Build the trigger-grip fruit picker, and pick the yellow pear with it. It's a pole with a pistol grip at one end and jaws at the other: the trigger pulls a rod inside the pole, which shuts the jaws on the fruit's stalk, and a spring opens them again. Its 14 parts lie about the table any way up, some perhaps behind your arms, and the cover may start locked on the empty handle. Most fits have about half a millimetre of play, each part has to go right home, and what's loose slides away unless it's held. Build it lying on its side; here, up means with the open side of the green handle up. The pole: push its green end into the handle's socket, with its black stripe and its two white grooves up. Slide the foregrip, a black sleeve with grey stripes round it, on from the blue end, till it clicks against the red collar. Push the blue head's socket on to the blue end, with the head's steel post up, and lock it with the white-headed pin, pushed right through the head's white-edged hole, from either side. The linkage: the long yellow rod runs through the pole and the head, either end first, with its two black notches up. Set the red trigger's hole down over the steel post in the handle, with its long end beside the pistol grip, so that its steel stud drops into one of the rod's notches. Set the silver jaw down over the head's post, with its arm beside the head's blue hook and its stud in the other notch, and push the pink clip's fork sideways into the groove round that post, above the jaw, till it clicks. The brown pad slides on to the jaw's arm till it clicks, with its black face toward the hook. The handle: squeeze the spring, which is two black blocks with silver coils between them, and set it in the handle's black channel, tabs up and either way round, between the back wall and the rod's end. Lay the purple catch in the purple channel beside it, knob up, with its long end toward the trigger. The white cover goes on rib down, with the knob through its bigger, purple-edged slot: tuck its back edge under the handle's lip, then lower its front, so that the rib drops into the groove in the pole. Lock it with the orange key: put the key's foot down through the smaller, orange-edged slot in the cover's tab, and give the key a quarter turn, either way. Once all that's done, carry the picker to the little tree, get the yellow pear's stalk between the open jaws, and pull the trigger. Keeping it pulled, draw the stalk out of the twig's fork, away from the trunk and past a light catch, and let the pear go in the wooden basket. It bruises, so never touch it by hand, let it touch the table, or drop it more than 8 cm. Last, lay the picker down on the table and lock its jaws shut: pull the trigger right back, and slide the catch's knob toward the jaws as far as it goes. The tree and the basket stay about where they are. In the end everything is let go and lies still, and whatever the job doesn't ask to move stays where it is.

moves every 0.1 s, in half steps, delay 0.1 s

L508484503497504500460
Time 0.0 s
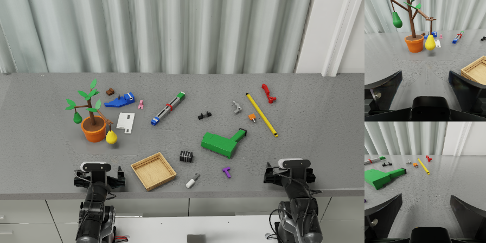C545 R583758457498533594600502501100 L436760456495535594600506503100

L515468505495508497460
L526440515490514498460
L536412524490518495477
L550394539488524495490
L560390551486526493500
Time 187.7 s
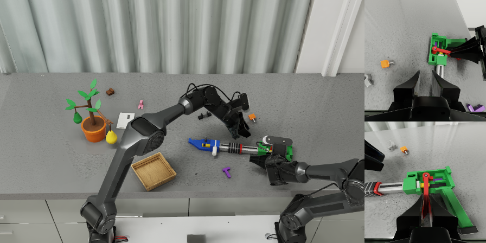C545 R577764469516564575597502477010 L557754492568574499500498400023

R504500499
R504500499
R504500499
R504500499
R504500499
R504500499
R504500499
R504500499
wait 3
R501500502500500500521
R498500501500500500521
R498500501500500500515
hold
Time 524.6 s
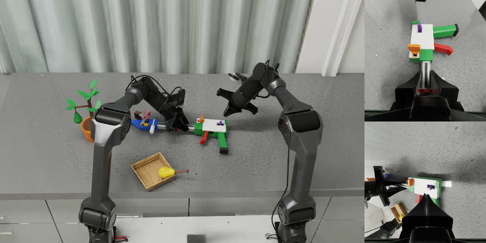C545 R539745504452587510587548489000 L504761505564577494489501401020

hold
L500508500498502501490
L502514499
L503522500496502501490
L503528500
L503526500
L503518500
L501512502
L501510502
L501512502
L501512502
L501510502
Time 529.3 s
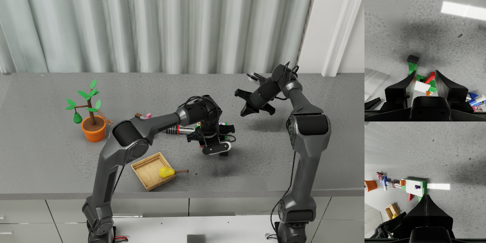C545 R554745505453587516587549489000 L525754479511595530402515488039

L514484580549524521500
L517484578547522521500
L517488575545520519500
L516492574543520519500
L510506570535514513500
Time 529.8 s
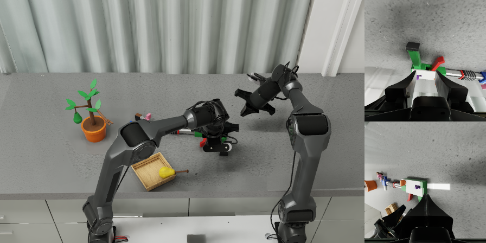C545 R554745505453587516587549489000 L528753488507588548400505504039

L503516568526510509500
L499510557522506507500
L495504546519506507500
L493496541519506507500
L493492538519506507500
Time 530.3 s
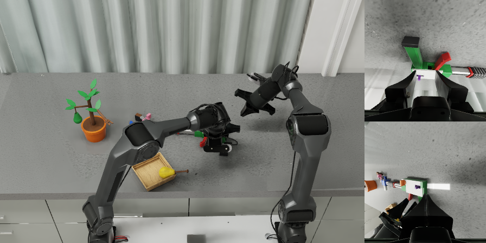C545 R554745505453587516587549489000 L530756492507585552400504507039

L494492536519506507500
L493490538519504507500
L493490532516504507500
L494494524514502507500
L496494517510502505500
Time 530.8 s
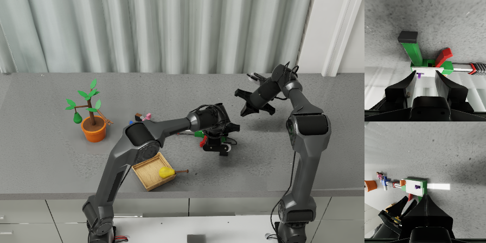C545 R554745505453587516587549489000 L530756495507583556400502510039

L496496511505500503500
L498498504
hold
hold
hold
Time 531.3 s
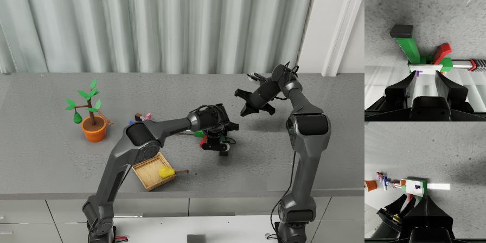C545 R554745505453587516587549489000 L529755497505581558401500510039

hold
L500498500500500500540
L500498500500500500540
L500498500500500500540
L500498500500500500527
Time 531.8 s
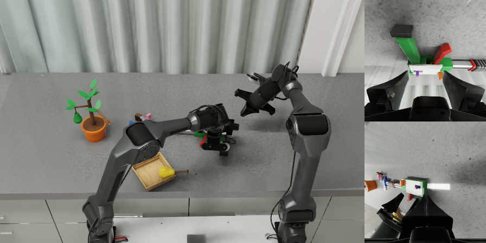C545 R554745505453587516587549489000 L529755497505581558400500510079

L500498500500500500514
hold
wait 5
L500516497500502500500
L500534497500504500500
L503548497
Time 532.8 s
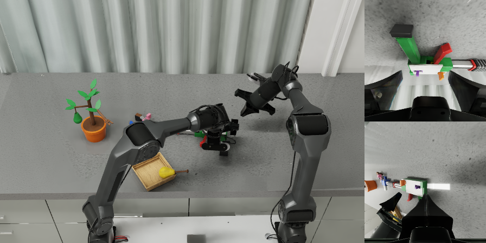C545 R554745505453587516587549489000 L529756497505581558401499510099

L504552499
L506546500
L504540499
L503526500
L502514499
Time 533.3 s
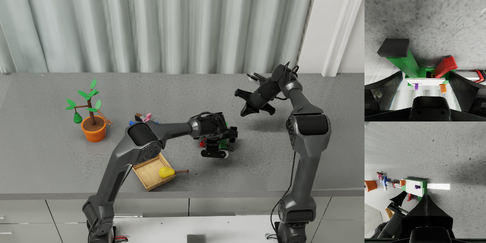C545 R554745505453587516587549489000 L529764497506581558401499511099

L502508499
L502506499
L500506497
L500506497
L502506499
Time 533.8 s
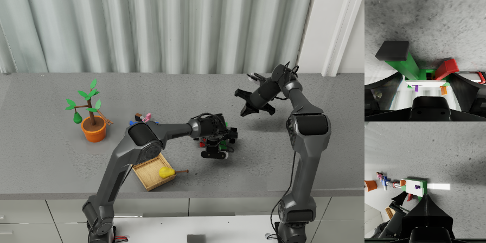C545 R554745505453587516587549489000 L529765497506581558401499511099

hold
hold
hold
hold
R500500500500500500506 L505500496500492500495
L509500495500484500495
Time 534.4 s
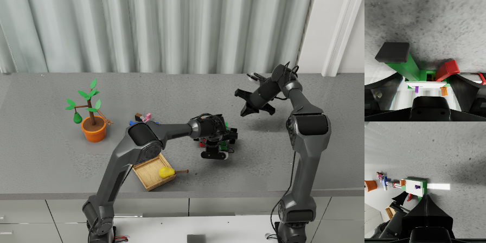C545 R554745505453587516587549489000 L529766497507581558401500511098

L513498491498476501492
L515494490498470501492
L512492490498468501492
L512492487500470500492
L506492489500480500492
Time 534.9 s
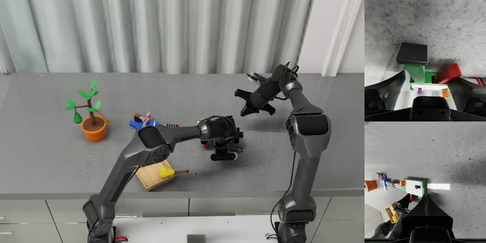C545 R554745505453587516587549489000 L533766496497581559400500495085

L502494490500490500492
L501494492498496501492
L501494492498496501492
L502494493500498500492
L502494493500498500492
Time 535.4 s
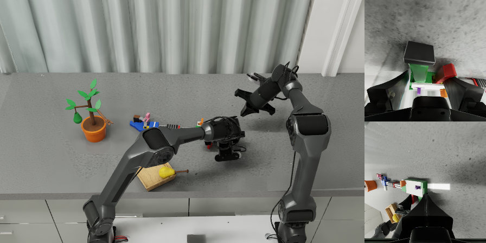C545 R554745505453587516587549489000 L533766495493581558401500489070

L502494493500500500492
L502494496500500500492
L502494496499500498492
L500496500500500500492
L500496500500500500492
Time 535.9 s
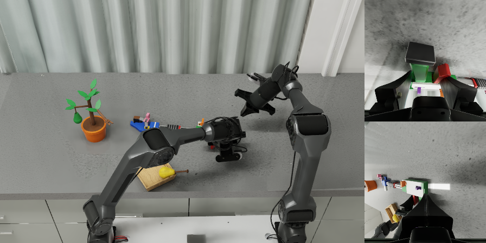C545 R554745505453587516587549489000 L533766495493581558401500489056

L500496500500500500492
L500498500500500500492
L498498501500500500492
L498498504500500500492
L498498504500500500492
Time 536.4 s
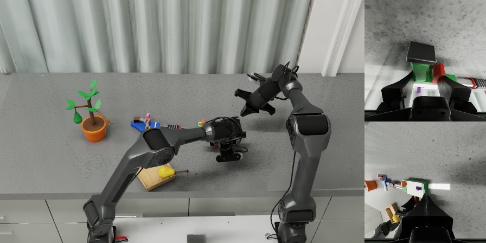C545 R554745505453587516587549489000 L534766494493581558401500489045

L498498504500500500495
L498500504500500500495
L497500503500500500506
R492506499497498500500 L497498503
R483512496 L497500503
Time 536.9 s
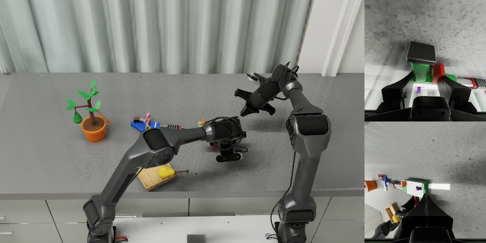C545 R554745505453587516587549489000 L534766494493581558401500489045

R478516495
R476518497494498500500
R476520497494498500500
R478520495494498500500
R478518495
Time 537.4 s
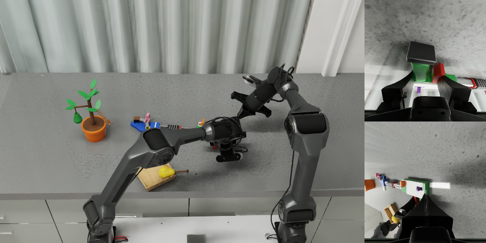C545 R551748504453587513587548490000 L534766494493581558401500489045

R478518495494498500500
R478520495494498500500
R478520495494498500500
R478518495494500500500
R476518494494500500500
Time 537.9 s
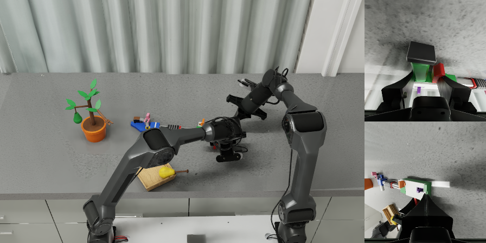C545 R547752504453588511587548490000 L534766494493581558401500489045

R476518494494498500500
R476518494494498500500
R476518494494498500500
R476518494494498500500
R479518494
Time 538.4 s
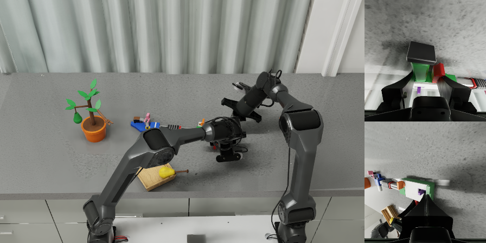C545 R543755504453588508588547490000 L534766494493581558401500489045

R481520493494500500500
R482518494
R483518496
R479510497
R475504495
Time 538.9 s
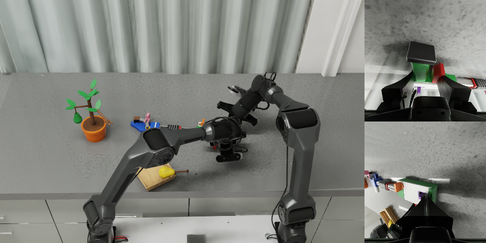C545 R540759504454588506588547489000 L534766494493581558401500489045

R472500498
R470496499
R477494501
R486492502
R503490500
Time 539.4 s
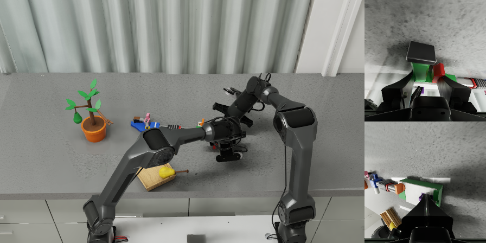C545 R537761503454588505588547488000 L534766494493581558401500488045

R517490498
R514492498
R510492497
R503490495
R500490494
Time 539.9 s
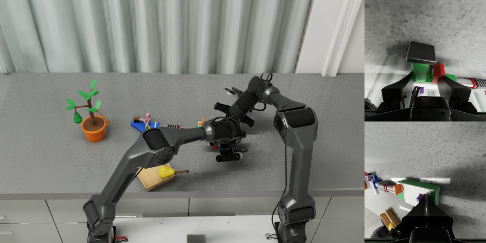C545 R538761504454589505588547488000 L534766494493581558401500488045

R499490493
R500490494
R500492494
R500496494
R500498497
hold
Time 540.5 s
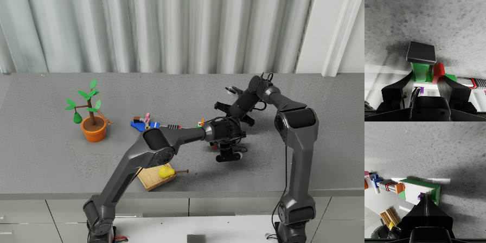C545 R538760504454588506588547489000 L534766494493581558401500488045

hold
hold
hold
R500488500500500500490 L500500500500500500530
R501478502 L500500500500500500530
R501460502 L500500500500500500518
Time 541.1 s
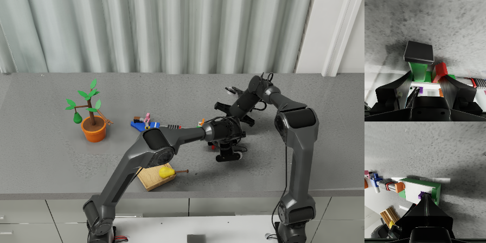C545 R538759503453588505588547489000 L533766494493581558401500488064

R501446504
R501460504
R504478505
R504492505
R502496506
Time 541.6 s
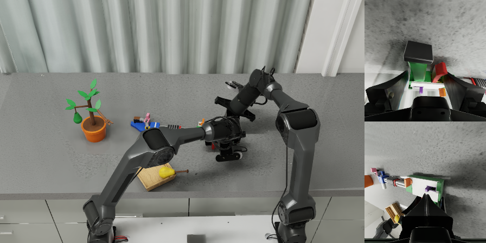C545 R538753502453588504588547489000 L533766494493581558401500488074

R504496507
R504496507
R502496506
R501498504
hold
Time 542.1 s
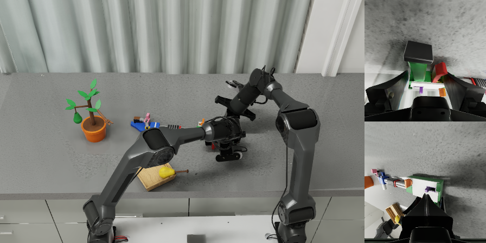C545 R538752503453588505588547489000 L533766494493581558401500488074

hold
hold
R500490500500500500540 L500486500
R499480498500500500540 L498470501
R499464498506502500540 L501444502503504495500
R497452497510504502539 L500424500506508489500
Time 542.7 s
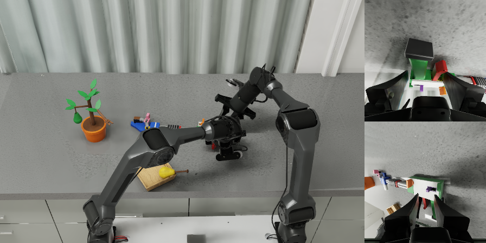C545 R538751503453588505588547488038 L534764495494581558401500489074

R499450498513506502525 L500424500507508486500
R497452500511506504509 L501432502505506488500
R496472501507502502500 L500464500502504493500
R496486501 L501486502
R496496501 L501496502
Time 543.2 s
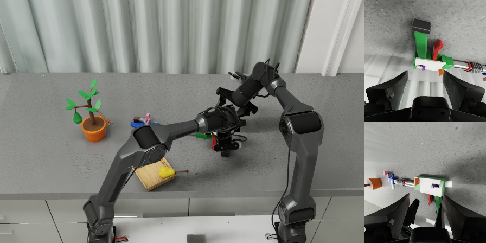C545 R538742503452587512587549488069 L533751494501579562400506494074

R496498501
R496498501
R496496501
R496498501
R496498501
hold
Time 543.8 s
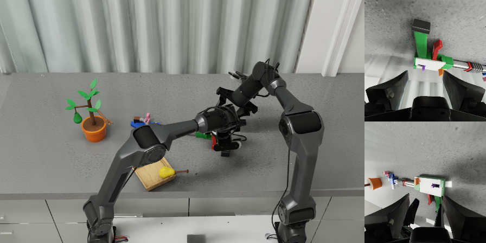C545 R538742503453587512587549489069 L533751494501579561400506494074

L504498502
hold
hold
hold
hold
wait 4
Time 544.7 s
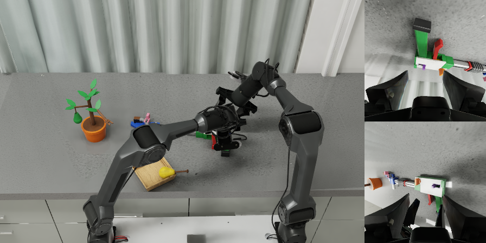C545 R538742503452587512587549489069 L534750495502579561400507494074

hold
hold
hold
hold
hold
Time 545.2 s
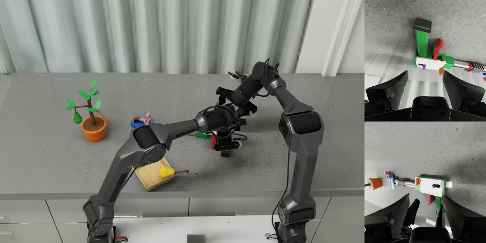C545 R538742503452587512587549489069 L534750495502579561400507494074

hold
hold
hold
hold
hold
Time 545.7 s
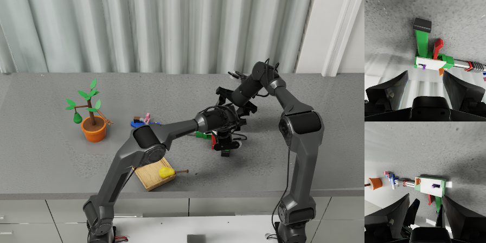C545 R538742503452587512587549489069 L534750495502579561400507494074

done
